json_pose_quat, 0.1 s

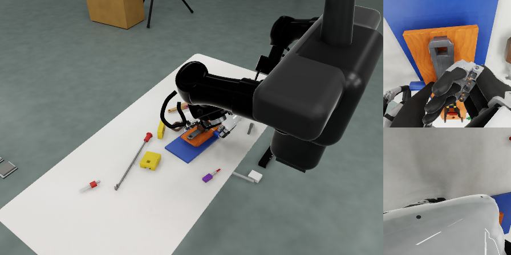R 294 -5 21, 5 31 -95, 16 94 31, 0, tips -36 136 215, -32 151 203, -40 120 158, -60 125 150, -80 130 142. L 377 10 43, -12 -48 -87, 97 -24 0, 41, tips 36 117 224, 30 173 207, 41 123 159, 61 128 151, 82 134 144. Camera -118 796 841, 43 -62 -65, -82 -57 0
{"right": {"position": [0.294, -0.005, 0.021], "rotation": [0.013, 0.081, 0.984, 0.157], "gripper": 0.000, "thumb": [-0.036, 0.136, 0.215], "index": [-0.032, 0.151, 0.203], "middle": [-0.040, 0.120, 0.158], "ring": [-0.060, 0.125, 0.150], "little": [-0.080, 0.130, 0.142]}, "left": {"position": [0.377, 0.010, 0.043], "rotation": [0.157, 0.761, 0.596, -0.202], "gripper": 0.041, "thumb": [0.036, 0.117, 0.224], "index": [0.030, 0.173, 0.207], "middle": [0.041, 0.123, 0.159], "ring": [0.061, 0.128, 0.151], "little": [0.082, 0.134, 0.144]}}

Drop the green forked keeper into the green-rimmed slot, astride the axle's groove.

{"right": {"position": [0.292, -0.005, 0.021], "rotation": [0.011, 0.079, 0.985, 0.156]}, "left": {"position": [0.379, 0.011, 0.044], "rotation": [0.158, 0.760, 0.598, -0.201], "gripper": 0.048, "index": [0.031, 0.172, 0.207]}}
